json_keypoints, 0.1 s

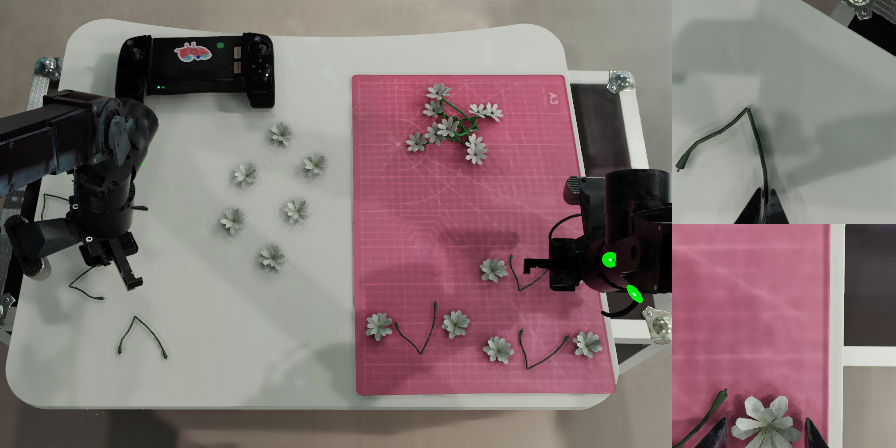R 320 -317 16, 31 -2 -95, -4 -100 0, 36. L 341 268 14, -17 30 -94, 88 47 -2, 3. Camera 0 -4 845, 42 -2 -91, -2 -100 1
{"right": {"points": [282.4, -315.0, 130.4, 321.0, -288.7, 16.4, 318.7, -344.8, 16.5]}, "left": {"points": [361.8, 232.6, 126.5, 351.2, 273.5, 13.6, 330.8, 262.6, 13.9]}}

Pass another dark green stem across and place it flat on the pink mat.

{"right": {"points": [282.0, -313.1, 146.5, 320.8, -286.2, 32.7, 318.5, -342.7, 32.6]}, "left": {"points": [362.3, 231.5, 144.9, 352.7, 270.4, 31.4, 335.0, 261.1, 31.4]}}
